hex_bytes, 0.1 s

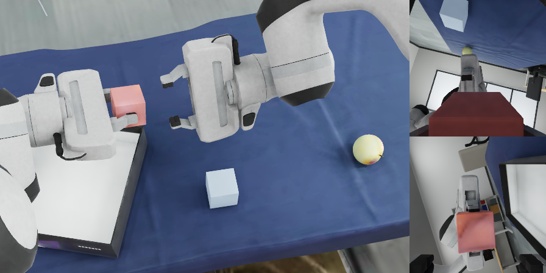R -56 718 511, -95 3 -30, 12 95 -28, 76. L -133 722 503, 96 13 26, -29 24 93, 41. Camera 939, 0 85 52, 100 0 0

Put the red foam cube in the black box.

7C08757BD6C98477ED02285281371D81D93286A826
